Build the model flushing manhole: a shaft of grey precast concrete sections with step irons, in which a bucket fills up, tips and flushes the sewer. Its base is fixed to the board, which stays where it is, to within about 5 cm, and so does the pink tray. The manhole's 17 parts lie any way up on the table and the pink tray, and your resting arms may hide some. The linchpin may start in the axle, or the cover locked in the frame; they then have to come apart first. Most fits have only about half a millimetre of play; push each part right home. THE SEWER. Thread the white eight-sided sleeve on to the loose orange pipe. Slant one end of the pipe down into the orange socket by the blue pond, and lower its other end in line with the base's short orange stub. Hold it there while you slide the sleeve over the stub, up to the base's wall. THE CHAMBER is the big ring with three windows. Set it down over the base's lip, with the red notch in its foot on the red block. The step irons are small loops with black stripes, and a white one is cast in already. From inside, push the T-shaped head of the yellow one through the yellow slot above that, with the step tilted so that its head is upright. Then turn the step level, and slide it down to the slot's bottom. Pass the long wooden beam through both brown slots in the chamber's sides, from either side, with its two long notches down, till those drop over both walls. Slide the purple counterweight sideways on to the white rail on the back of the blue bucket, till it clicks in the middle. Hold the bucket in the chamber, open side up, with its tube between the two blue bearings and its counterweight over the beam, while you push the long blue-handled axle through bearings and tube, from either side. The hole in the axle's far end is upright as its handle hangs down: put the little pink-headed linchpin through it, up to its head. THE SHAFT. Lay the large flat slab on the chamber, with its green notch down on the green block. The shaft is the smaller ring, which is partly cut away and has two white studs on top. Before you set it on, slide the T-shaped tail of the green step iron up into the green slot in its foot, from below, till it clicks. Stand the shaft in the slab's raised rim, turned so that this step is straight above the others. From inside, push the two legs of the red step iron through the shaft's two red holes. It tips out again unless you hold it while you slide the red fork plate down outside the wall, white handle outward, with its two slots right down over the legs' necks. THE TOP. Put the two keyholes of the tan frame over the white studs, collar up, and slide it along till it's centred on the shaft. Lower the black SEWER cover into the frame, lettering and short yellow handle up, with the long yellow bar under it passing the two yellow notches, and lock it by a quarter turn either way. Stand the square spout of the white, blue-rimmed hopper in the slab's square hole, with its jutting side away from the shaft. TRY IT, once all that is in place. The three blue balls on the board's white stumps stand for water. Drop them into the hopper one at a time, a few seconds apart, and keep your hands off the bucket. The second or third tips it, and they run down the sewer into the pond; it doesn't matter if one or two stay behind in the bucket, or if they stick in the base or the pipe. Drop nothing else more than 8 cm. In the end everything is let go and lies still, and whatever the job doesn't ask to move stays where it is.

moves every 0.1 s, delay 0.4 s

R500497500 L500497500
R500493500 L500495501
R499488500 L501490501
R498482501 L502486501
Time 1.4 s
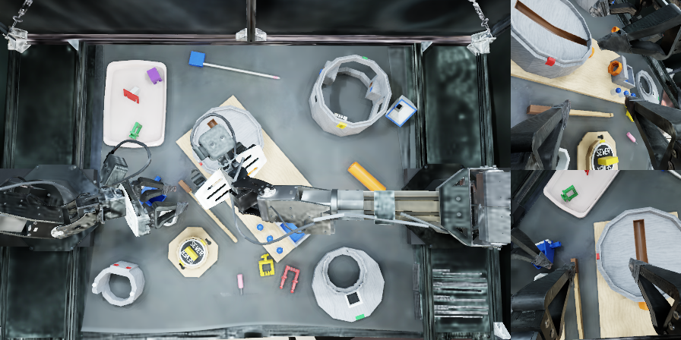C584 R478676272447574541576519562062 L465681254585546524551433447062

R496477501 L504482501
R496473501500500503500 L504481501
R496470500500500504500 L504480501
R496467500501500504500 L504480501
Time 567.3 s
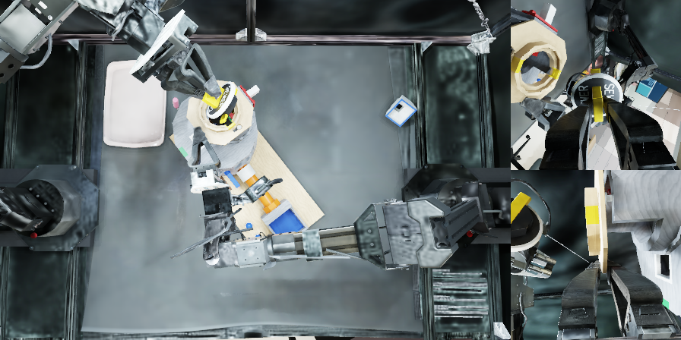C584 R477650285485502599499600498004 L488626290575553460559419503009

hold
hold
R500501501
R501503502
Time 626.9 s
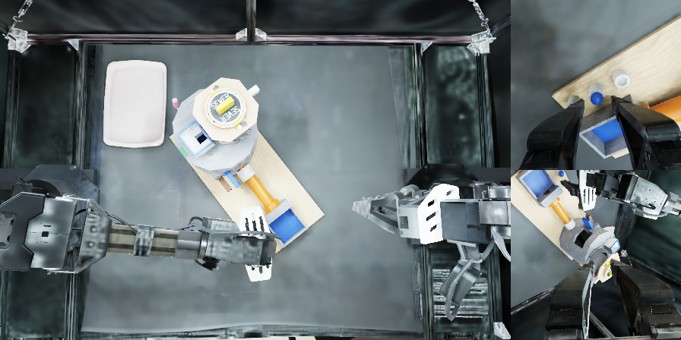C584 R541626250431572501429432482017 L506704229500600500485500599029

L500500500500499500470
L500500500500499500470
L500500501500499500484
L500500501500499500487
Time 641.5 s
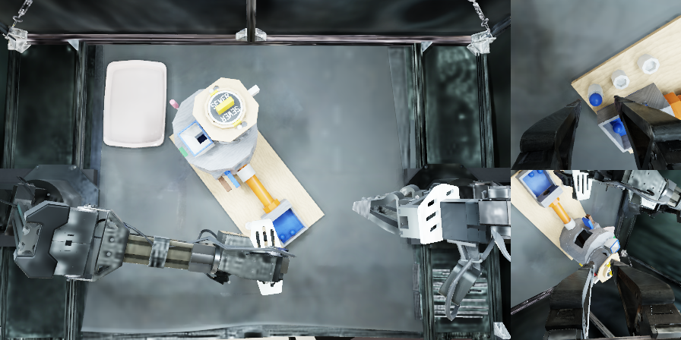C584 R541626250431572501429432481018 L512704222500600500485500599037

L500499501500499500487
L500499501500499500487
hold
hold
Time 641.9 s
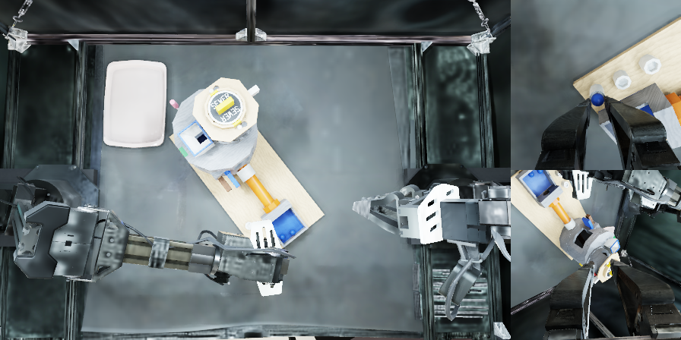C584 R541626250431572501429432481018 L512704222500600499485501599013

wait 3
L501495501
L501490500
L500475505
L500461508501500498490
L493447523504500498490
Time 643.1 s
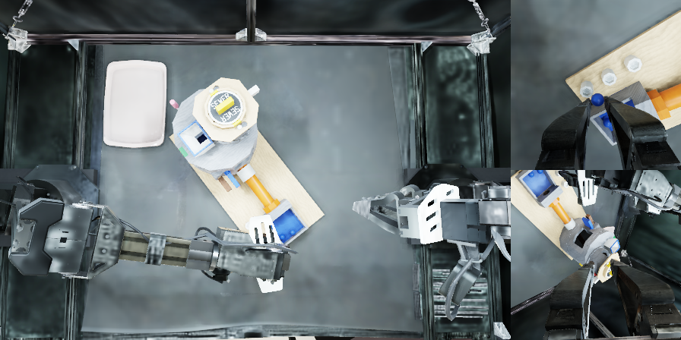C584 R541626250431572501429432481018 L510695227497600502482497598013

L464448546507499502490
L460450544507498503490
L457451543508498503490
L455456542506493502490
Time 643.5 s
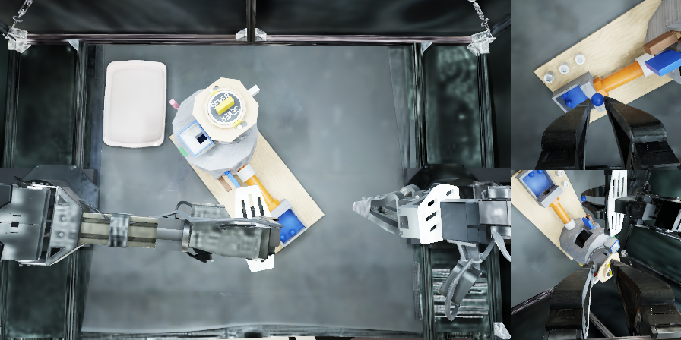C584 R541626250431572501429432481018 L502675245497599510479489597013

L453462542503489501490
L463483541495477497490
L475501540489467492490
L484517533487466490490
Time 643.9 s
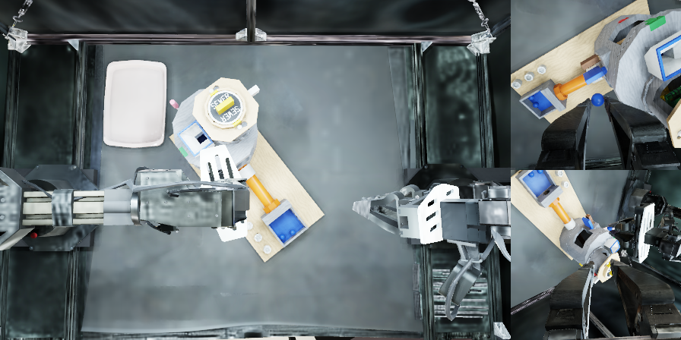C584 R541626250431572501429432481018 L487657262493598518473480594013

L489522526488469491490
L495521512492482494490
L499519502496493497490
L502513495
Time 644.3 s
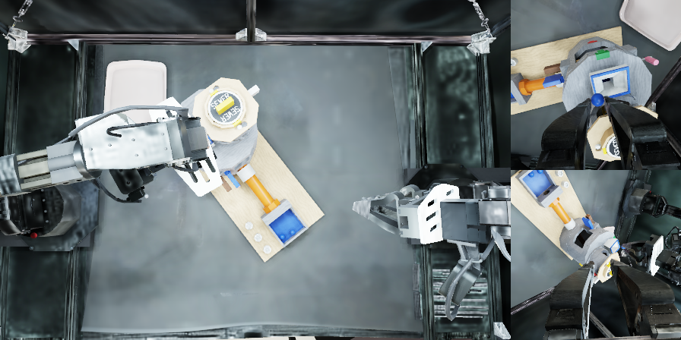C584 R541626250431572501429432481018 L475654278495600507440491579013

L503506494
L503503494
L503503494
L503502494
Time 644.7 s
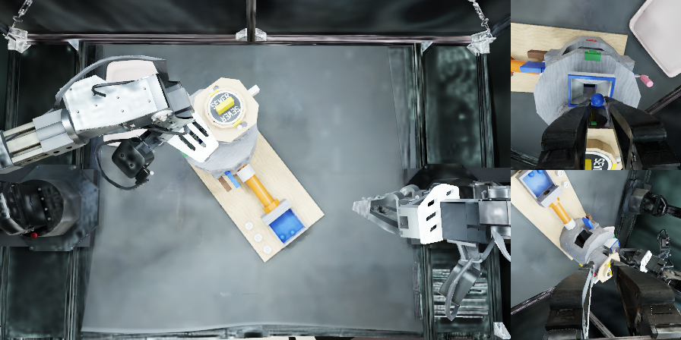C584 R541626250431572501429432481018 L474659283500600500427499568013

L502502494
L502502495
L501502497
L501501498
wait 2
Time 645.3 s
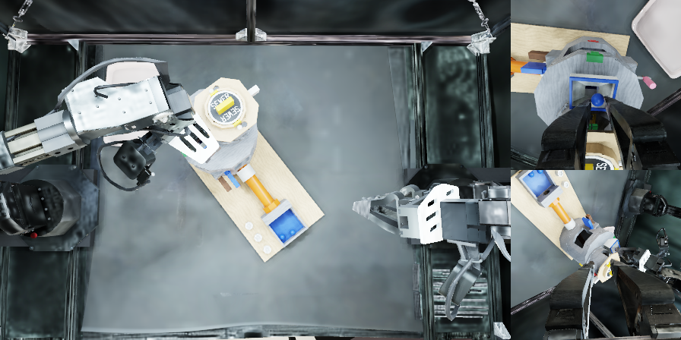C584 R541626250431572501429432481018 L474660282500600500427500568013

hold
hold
L500501501500500500514
L500500501500500500512
L500500500500500500509
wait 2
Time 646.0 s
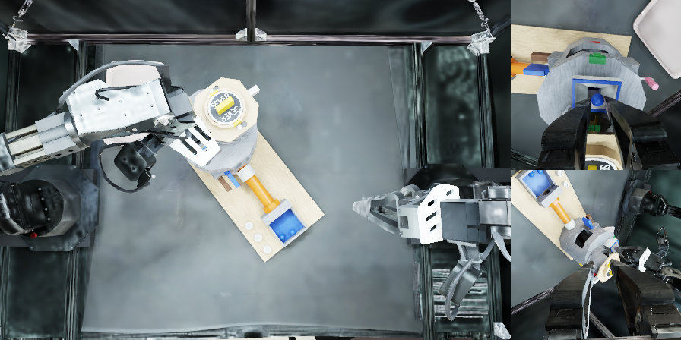C584 R541626250431572501429432481018 L474660281500600500427500569015

hold
hold
hold
hold
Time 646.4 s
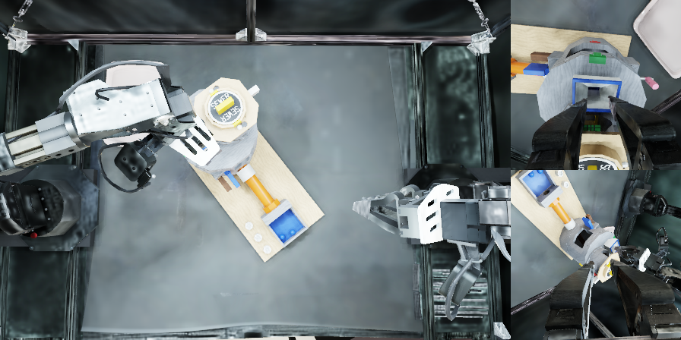C584 R541626250431572501429432481018 L474660281500600500427500569024

hold
L500495500500499499500
L499489501501497498500
L496473500502490493500
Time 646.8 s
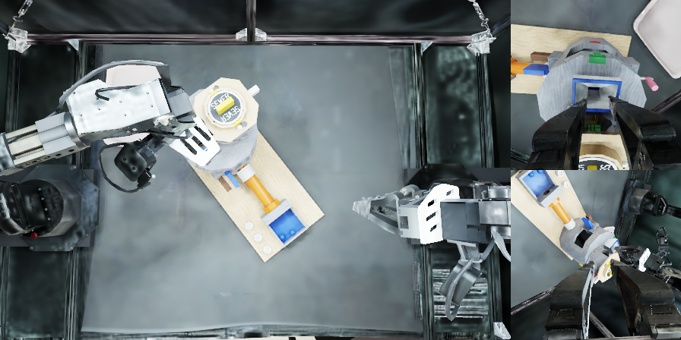C584 R541626250431572501429432481018 L474660281500600500427500569024

L494459499504484487500
L489451498504475479500
L484452497504469473500
L479456495501466469500
L477460494498466468500
L476465494495468468500
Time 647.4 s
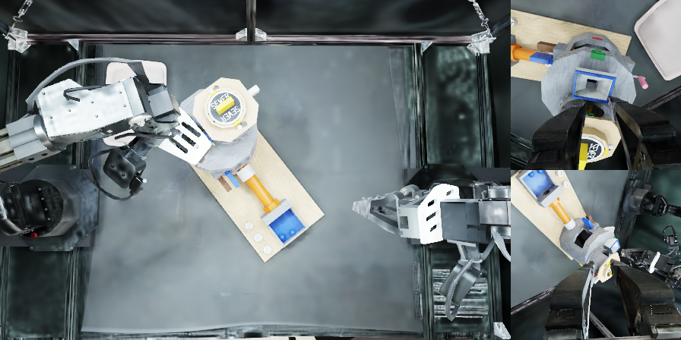C584 R541626250431572501429432481018 L472648280513599504416509553024

L475469494493470468500
L480478496493476474500
L485485497493482480500
L494494499496491490500
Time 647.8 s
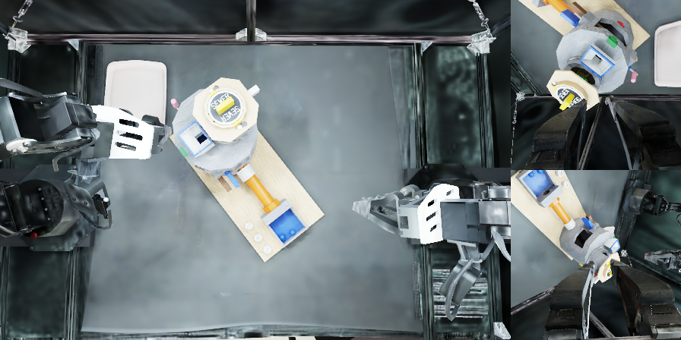C584 R541626250431572501429432481018 L463632278546587516411544514024

L501500501498496496500
L504503502
L505504503
L505505502
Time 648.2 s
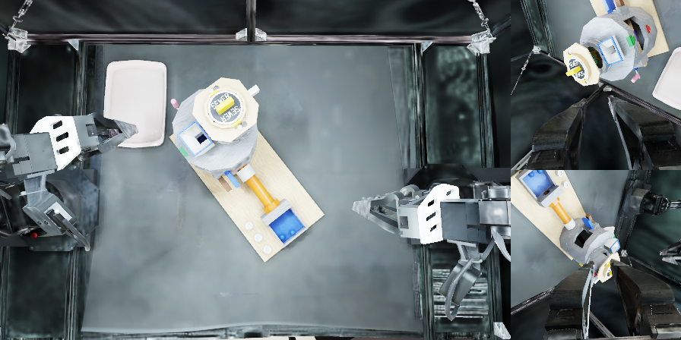C584 R541626250431572501429432481018 L456624276564573524426567491024

L505505502
L504504502
L502503501
L501502501
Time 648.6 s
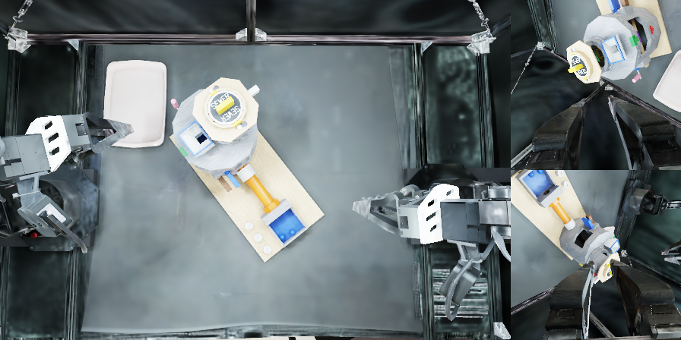C584 R541626250431572501429432481018 L456624276565572524427568490024

hold
hold
hold
hold
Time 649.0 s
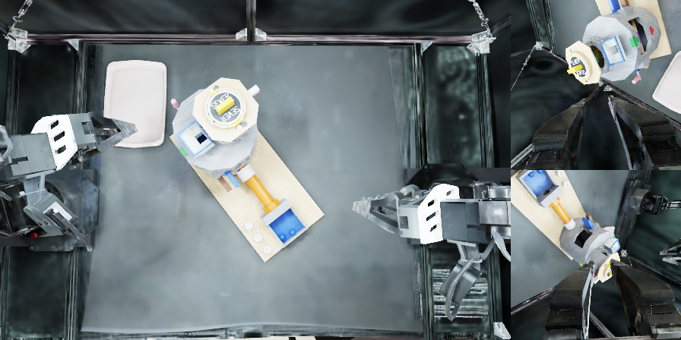C584 R541626250431572501429432481018 L456625276564573524427567489024

hold
hold
hold
hold
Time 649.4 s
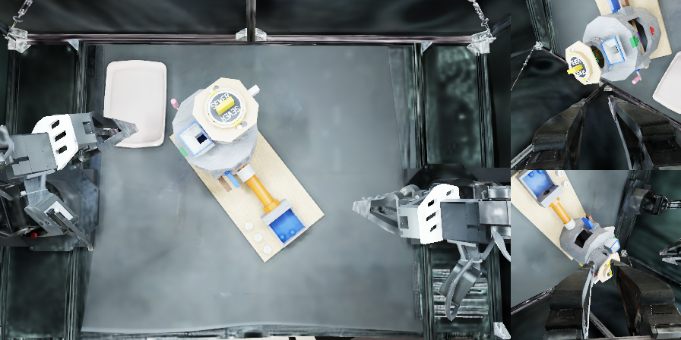C584 R541626250431572501429432481018 L457625276564573524427567489024

hold
hold
hold
hold
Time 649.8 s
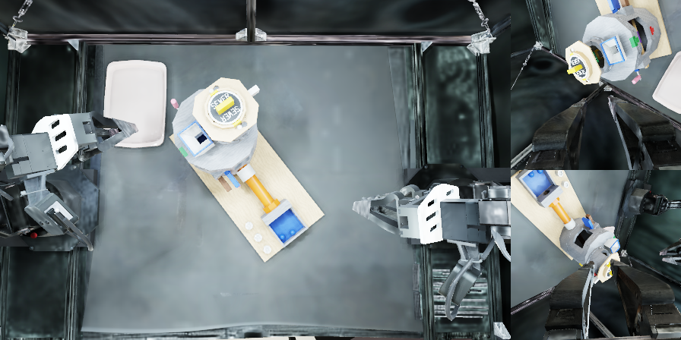C584 R541626250431572501429432481018 L456625277564573524427567489024

hold
hold
hold
hold
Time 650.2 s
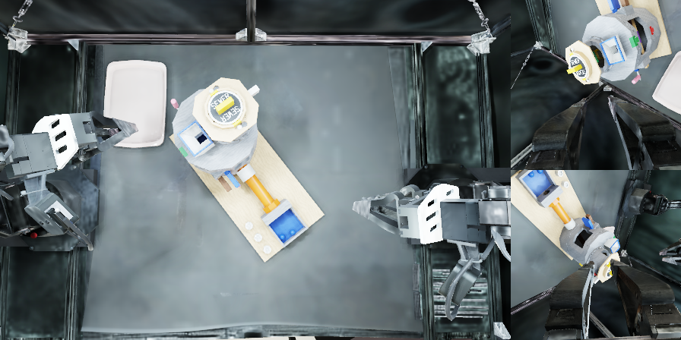C584 R541626250431572501429432481018 L456625277564573524427567489024

done
